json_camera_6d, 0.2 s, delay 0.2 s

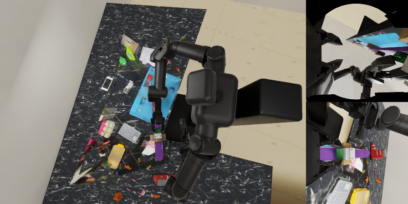R 34 217 1160, 4 83 55, -100 6 -2, 52. L 221 130 1130, -14 -98 15, -38 -9 -92, 62. Camera 1259, 0 -19 -98
{"right": {"position": [0.034, 0.217, 1.160], "rotation": [0.051, 0.550, -0.834, -0.998, 0.065, -0.019], "gripper": 0.052}, "left": {"position": [0.221, 0.130, 1.130], "rotation": [-0.915, 0.184, 0.359, -0.379, -0.088, -0.921], "gripper": 0.062}}

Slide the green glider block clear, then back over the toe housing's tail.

{"right": {"position": [0.037, 0.217, 1.162], "rotation": [0.048, 0.550, -0.834, -0.997, 0.071, -0.011], "gripper": 0.045}, "left": {"position": [0.221, 0.130, 1.130], "rotation": [-0.915, 0.184, 0.360, -0.380, -0.088, -0.921], "gripper": 0.062}}
